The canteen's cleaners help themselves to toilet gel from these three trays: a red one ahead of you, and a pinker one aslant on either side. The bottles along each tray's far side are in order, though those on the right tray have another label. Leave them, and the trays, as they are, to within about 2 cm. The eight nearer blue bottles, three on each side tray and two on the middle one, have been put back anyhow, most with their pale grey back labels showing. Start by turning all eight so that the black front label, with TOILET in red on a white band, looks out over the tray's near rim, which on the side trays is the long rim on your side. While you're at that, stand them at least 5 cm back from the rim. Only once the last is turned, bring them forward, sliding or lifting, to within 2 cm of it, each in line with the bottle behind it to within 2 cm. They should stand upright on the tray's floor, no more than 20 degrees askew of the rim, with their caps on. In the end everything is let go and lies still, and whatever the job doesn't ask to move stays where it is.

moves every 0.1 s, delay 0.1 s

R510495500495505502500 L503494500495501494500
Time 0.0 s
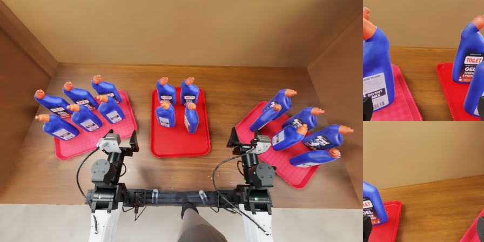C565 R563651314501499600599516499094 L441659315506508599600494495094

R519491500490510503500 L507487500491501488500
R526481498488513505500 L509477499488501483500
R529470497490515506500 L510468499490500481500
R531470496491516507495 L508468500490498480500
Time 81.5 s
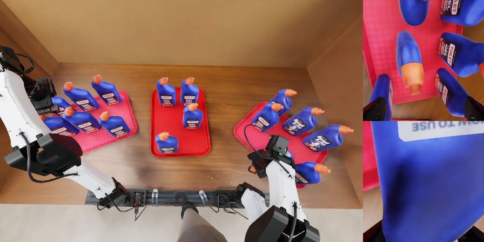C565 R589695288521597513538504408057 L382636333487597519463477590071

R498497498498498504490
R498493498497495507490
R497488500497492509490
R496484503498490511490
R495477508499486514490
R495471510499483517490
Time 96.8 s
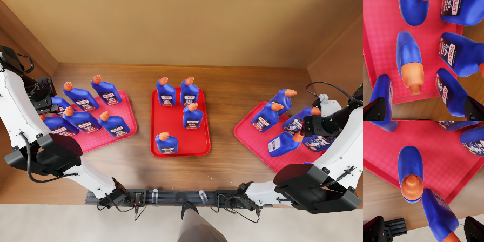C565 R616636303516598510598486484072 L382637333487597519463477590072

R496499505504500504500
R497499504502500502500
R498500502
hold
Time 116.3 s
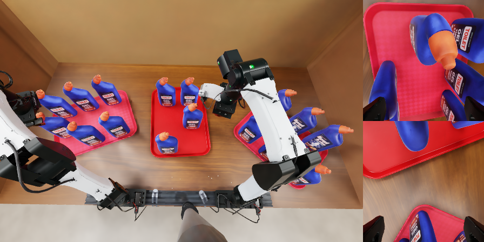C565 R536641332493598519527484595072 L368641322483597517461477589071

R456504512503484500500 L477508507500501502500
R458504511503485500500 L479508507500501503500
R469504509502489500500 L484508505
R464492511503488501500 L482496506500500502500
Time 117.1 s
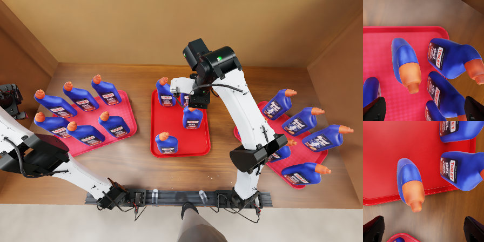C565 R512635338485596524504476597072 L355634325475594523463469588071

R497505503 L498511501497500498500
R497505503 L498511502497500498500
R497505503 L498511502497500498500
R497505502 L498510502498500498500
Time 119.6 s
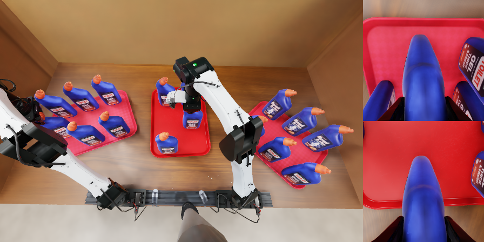C565 R510660339498600502499498600036 L355659325495600504460494591035

R504507496497500498465 L501511499497499496465
R504507496497500498465 L501511499497499496465
R504487497501500501490 L501490499502500502490
R503466497505500504490 L500469500506500507490
R502467483504499503490 L505470489504500505490
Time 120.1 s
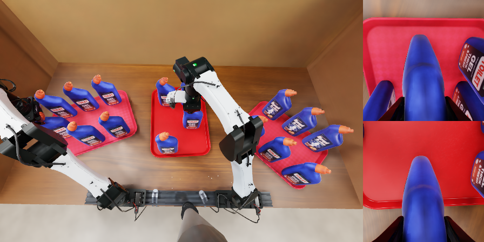C565 R510659339498600502499498600035 L355659325495600504460494591035

R501469471503499502490 L509470479503500503490
R500472472503499502490 L509471479502500503490
R499470466505499504490 L509471475502501503490
R501470462507500505490 L510471473502502503490
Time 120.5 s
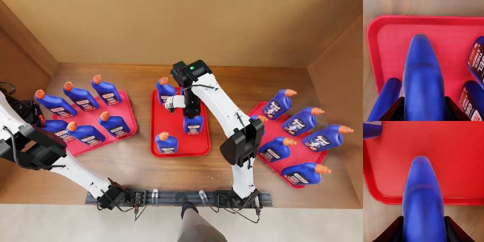C565 R510659332501600498496502600035 L357659321498600502459498591035

R503470468506501505490 L509471477502502504490
R502471466506501505490 L508471475503502504490
R501475464506502506490 L511471473503502504490
R502477469505502505490 L509471477504502505490
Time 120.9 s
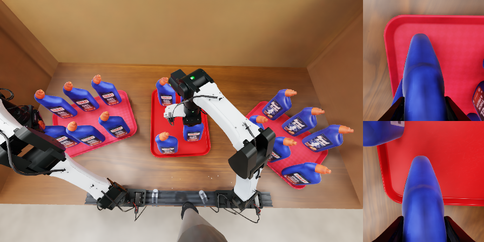C565 R510657321501600498493502600035 L360659314502600498460502591035

R501476468505502505490 L508471478505502507490
R501477470505502505490 L508471479506503507490
R502479469505502505490 L509471480506503507490
R501484480505502505490 L506476486506502508490
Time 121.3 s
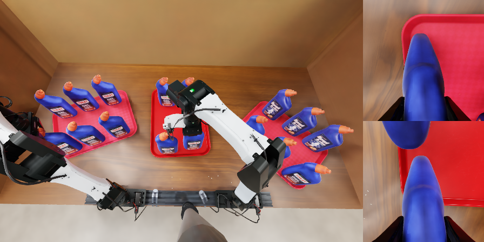C565 R510656310501600498491502600035 L363659306504600497461505592035

R502489491505503506490 L503481494506502508490
R502493498505503505490 L502486496505501507490
R502494498504503504490 L501489497504501506490
R503492497504503504490 L502491496503501505490
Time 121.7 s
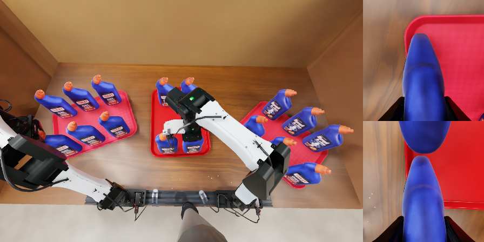C565 R510659307501600499491501600035 L363659304501600499461501592035

R502491498504502505490 L502493496502501504490
R501492499504502504490 L501495497502501503490
R502494498503502503490 L502497496
R502497497502502502490 L502499496501501501490
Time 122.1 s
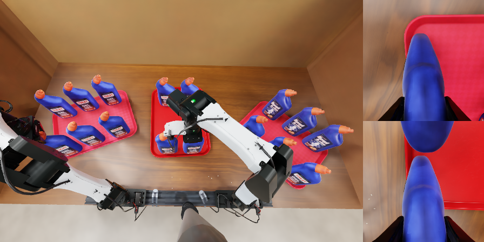C565 R510659306500600500492500600035 L364659304500600500461500592035

R503499497501502501490 L503502495500501500490
R503500497 L503503495
R503500497 L503503495
R503500497 L502503495
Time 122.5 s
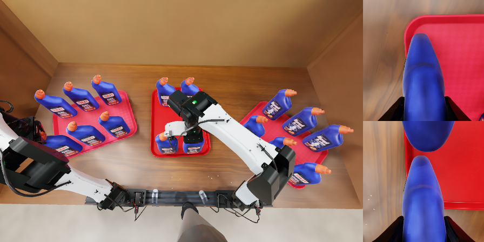C565 R510659306499600501492499600035 L364659304499600501462499592035

R502500497 L502503496
R502500498 L502503496
R502500498 L502503496
R502500498 L502503496
R502500498 L502503496
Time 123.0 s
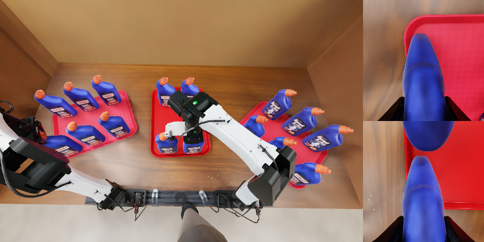C565 R511659306498600501492499600035 L364659304498600501462498592035

R502500498 L502503496
R501500498 L501503496
L501503496
L501503496
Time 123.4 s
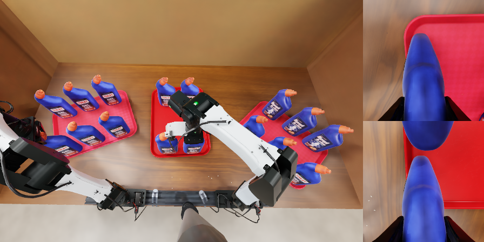C565 R511659306498600502493498600035 L365659304498600501462498593035

L501502497
L501502497
L500503498
L500503498
L501502497
L501503497
L500502498
L501503497
L500503498
R500500500499500500519 L500503498499500499519
R500500500499500500519 L501502497499500499519
R499500501500500500517 L500502498499500499517
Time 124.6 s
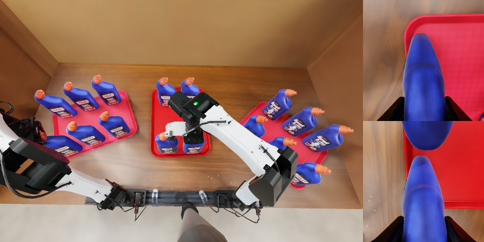C565 R511660306498600502494498600045 L365660303499600501462499593044

R498498502 L498498500
R498498502 L498495501
R498498502 L499495501
R498482502500500501518 L499479501501500501518
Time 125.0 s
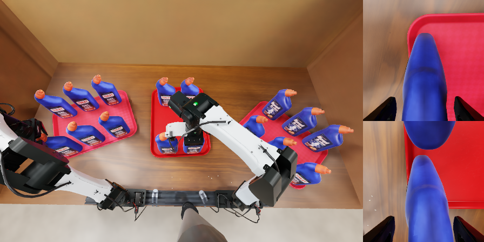C565 R511660305499600501494499600053 L365661302500600500462500593053

R498465502500500500518 L498463502500500501518
R496450504505500505509 L496449503505500509509
R496446504510500510500 L496446503510500515500
R501451499511500512500 L505449499510500515500
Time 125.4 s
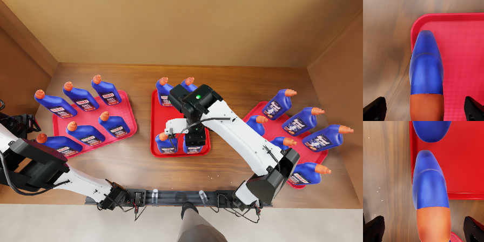C565 R512650305499600501494499600071 L365651302499600500462499593071

R505452494513500513500 L510445495511500516500
R505463495511500511500 L509457496509500512500
R503476497507500507500 L506472499506500508500
R501488500503500503500 L503486501503500504500
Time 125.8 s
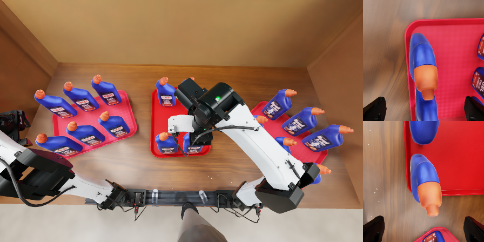C565 R513638303490599510494489599072 L366639301487599508463487592071

R499492501502500502500 L502491501502500503500
R499492502503500503500 L502491501502500503500
R498493502503500503500 L502491501502500503500
R499494501502500502500 L502491501502500502500
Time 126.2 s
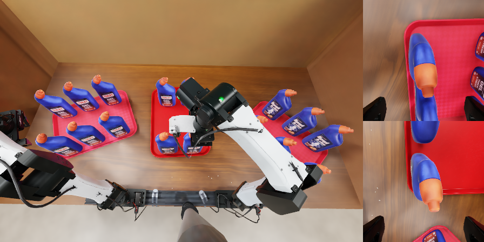C565 R513638303489599511494489599072 L367639301487599509463487592071

R499494501 L502491501502500502500
R499495501 L502493501
R500497500 L501496501
hold
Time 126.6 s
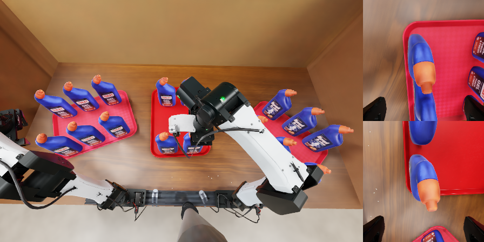C565 R513636303488599512494487599072 L367636301485598510463485592071

hold
hold
hold
hold
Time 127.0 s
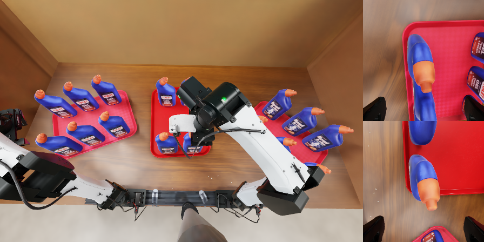C565 R513636303488599512494487599072 L367636301484598511463484592071

hold
hold
hold
hold
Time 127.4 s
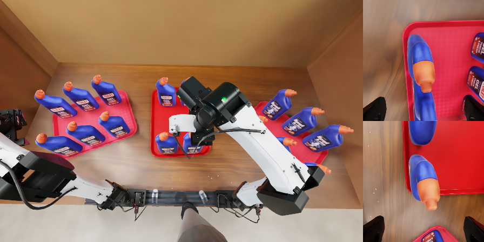C565 R513636303488598512494487599072 L367636301484598511463484592071

hold
hold
hold
hold
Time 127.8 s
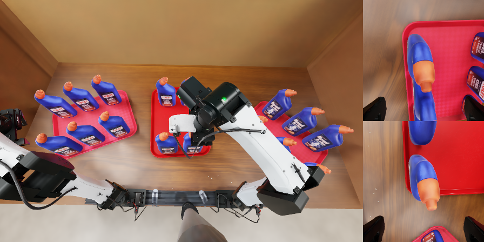C565 R513636303488598512494487599072 L367636301484598511463484592071

hold
hold
hold
hold
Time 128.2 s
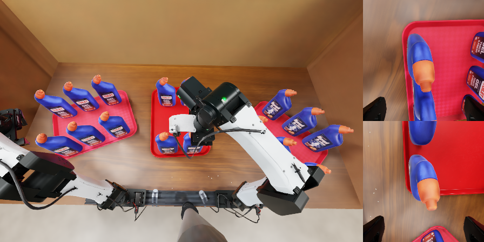C565 R513636303488598512494487599072 L367636301484598511463484592071

done
